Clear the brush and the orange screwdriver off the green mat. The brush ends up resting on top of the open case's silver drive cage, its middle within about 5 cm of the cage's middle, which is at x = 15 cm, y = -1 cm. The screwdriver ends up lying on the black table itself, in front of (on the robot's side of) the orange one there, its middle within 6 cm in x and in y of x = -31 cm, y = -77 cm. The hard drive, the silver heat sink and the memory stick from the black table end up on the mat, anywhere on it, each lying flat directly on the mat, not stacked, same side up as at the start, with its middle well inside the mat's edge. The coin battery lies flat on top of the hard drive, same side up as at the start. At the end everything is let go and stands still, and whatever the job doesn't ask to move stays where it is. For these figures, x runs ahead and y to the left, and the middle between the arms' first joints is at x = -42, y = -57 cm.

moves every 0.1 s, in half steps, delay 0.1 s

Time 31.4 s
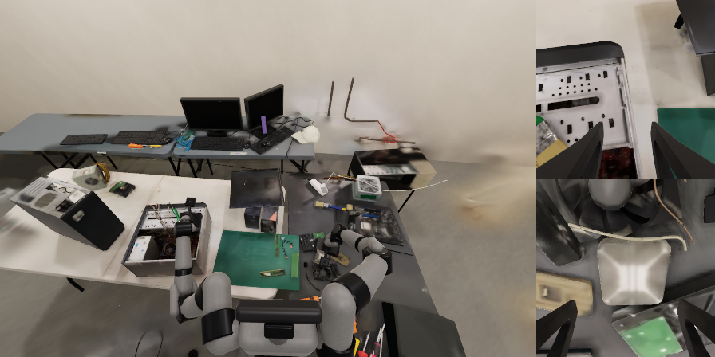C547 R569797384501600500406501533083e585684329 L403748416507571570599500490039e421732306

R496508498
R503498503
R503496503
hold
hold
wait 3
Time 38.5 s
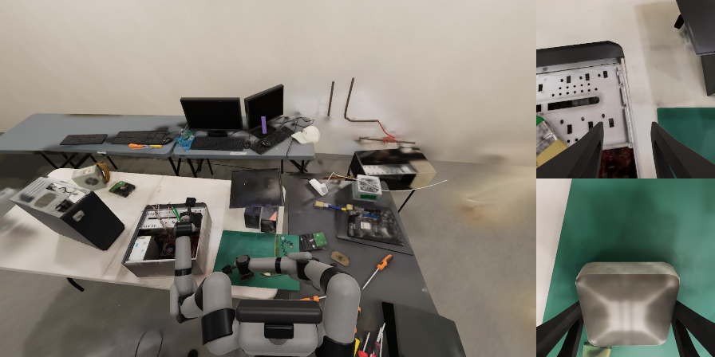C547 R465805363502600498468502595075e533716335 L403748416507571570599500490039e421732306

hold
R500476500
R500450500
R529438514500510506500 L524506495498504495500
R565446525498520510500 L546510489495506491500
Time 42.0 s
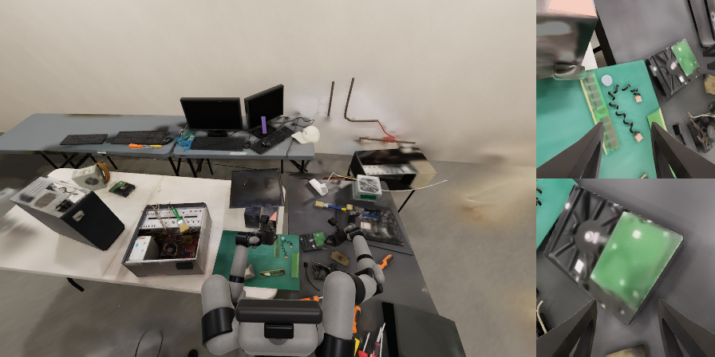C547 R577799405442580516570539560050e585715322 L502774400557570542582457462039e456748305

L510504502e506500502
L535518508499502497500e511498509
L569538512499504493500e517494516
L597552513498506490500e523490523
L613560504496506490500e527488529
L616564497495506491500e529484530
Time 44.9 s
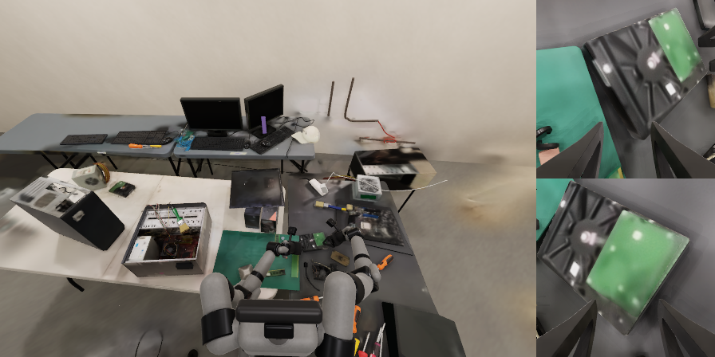C547 R576803405442580515569539561050e582716324 L541804399563568536577450460039e467742316

R499510502 L499510502
R500500500 L500500500
R500500500 L500500500
L498500499
R503504497
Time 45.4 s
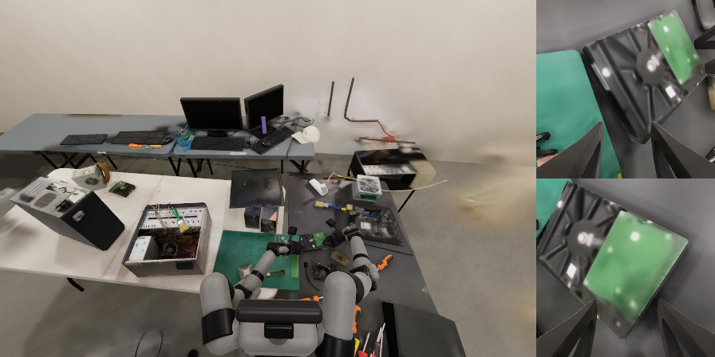C547 R576803405442580515569539561050e581716324 L541804400564568537577450460039e467742316

R502504496
R502510496 L498496499
R503512497499498497500 L498494499
R502510496 L506496500
R496500505 L513502499
R497496507 L517502501
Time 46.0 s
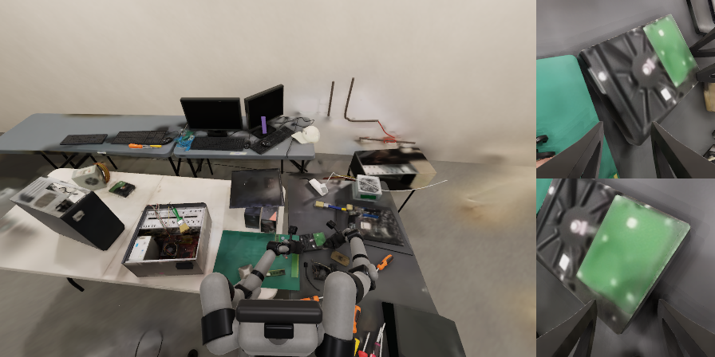C547 R577806404443581514569539561050e581717325 L542803400564567536576449460039e468742316

R496496505 L516504503
L513506505
L512506507
R497502501 L513508505
R496508500 L513508505
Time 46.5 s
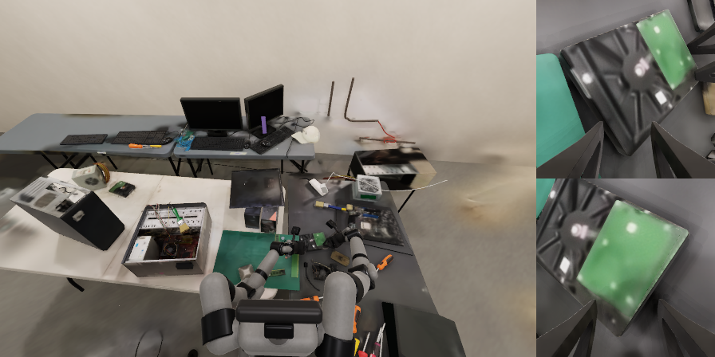C547 R576805404443581514569539561050e580716325 L546804400564568536576449460039e471741318

R487506501 L517498505
R475504502 L524486506
R468500504 L530478506
R457500499 L534470506
R446500499500498506500 L543464505
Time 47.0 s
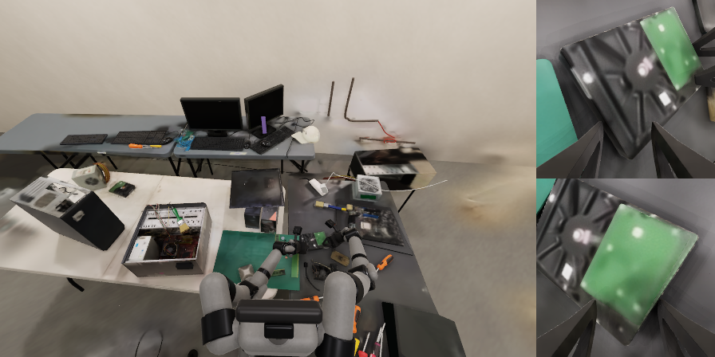C547 R576806405446582516572536560050e581717325 L548805401561570537579452461040e474739319

R435500499501496509500 L552460507500504494500
R430478501500494511500 L553438503501504492500
R423458498499492513500 L554416501503504488500
R428452502500492515500 L556408500504506484500
R429460498500492515500 L558416496503508482500
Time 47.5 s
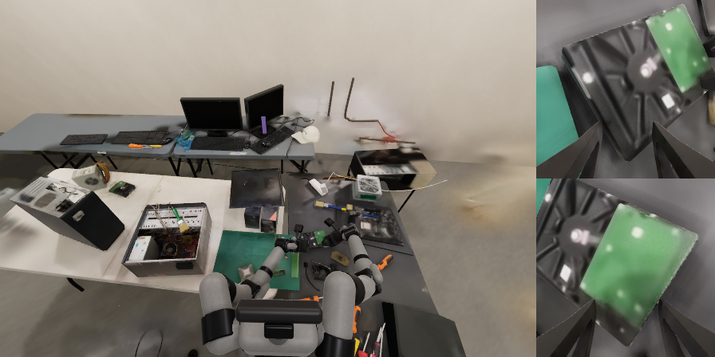C547 R575801406450585517575533558051e585717321 L547801402556574537582456463041e476739320

R427482493499490517500 L555438493503508484500e522502490
R427494493499490517500 L552450494503506484500e523502492
R427500493499490519500 L554456495501506481500
R427500493499490519500 L554456497503506482500
R425496497499490519500 L553454498503508482500
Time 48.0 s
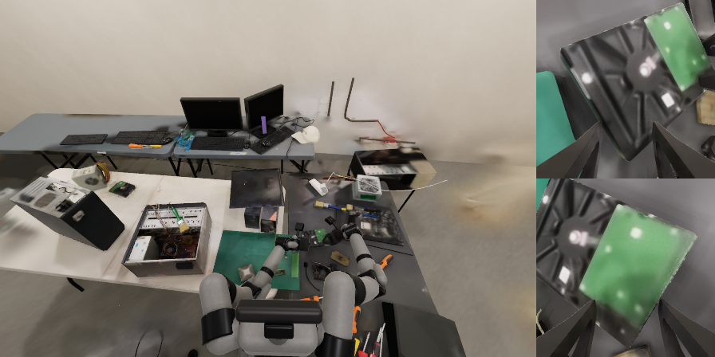C547 R576798406450585518575532557051e587715320 L548798401556574537582456463041e477740318

R426496495499490517500 L553454498503508482500
R425496497499490517500 L555452499503508482500
R425496497499490519500 L553452498503506482500
R425498497499490519500 L553452498503506482500
R425498497499490519500 L553452498503506482500
R425496497499490517500 L552452500503508482500
R425496497499490517500 L552452500503508482500
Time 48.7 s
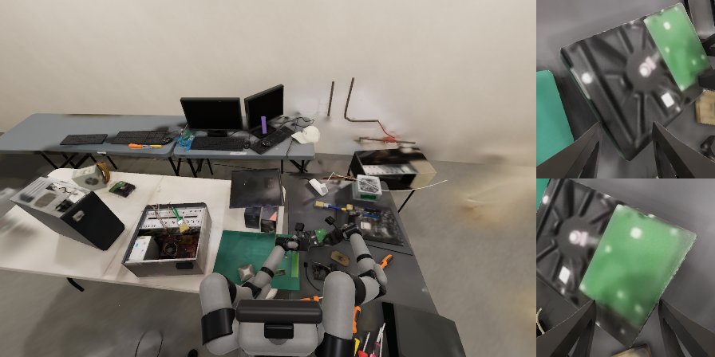C547 R576798406450585518575532557051e587716319 L548798401556574537582456463041e476740317

R401494487499490517500 L530452491503508482500
R376492476499490519500 L506452481503508484500
R351492461499490519500 L484458467503508484500
R343496449496492520500 L474462459501510483500
R338494442496492520500 L469466456501510483500
R337492444496492520500 L470466457501510483500e464524452
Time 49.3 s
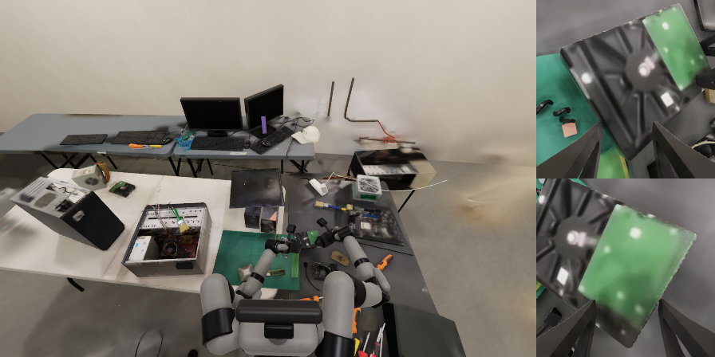C547 R562796401452585520577530557051e589719314 L534796397557574537582457462041e466745310

R337488449496490520500 L471464462501510483500e466520453
R338488451495490522500 L471464466501510483500
R334488456497492523500 L466466473501510483500
R333486460497492523500 L465468474501510481500
R332486466495492522500 L465472481501512481500
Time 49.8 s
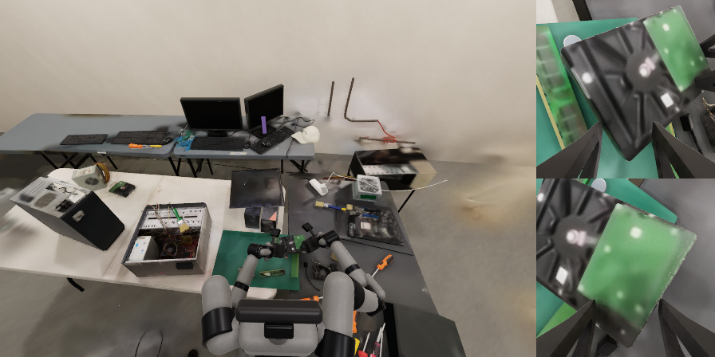C547 R541796395453586521578530556051e585726310 L513795391557574537581457461041e453748301

R332484470495492522500 L466474483501512483500
R331478479498492521500 L466474488501512483500
R332476481500492522500 L466472492501512483500
R334476482500492522500 L468472493501512481500
R337476481498492521500 L470472494501512481500
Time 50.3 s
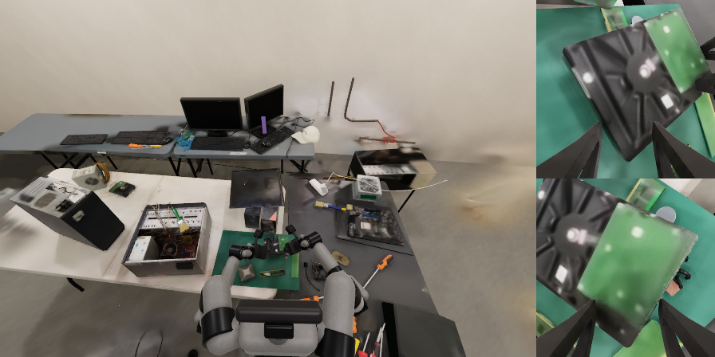C547 R518797393453585521579530554051e573734311 L490796390557574535581457460041e438746297

R338476482496492520500 L474472495501512481500
R340476482498492521500 L473472497501512481500
R347476483498492521500 L478476500502512479500
R353480483498492521500 L485482500502512479500
R375490488498492521500 L509492504502512479500
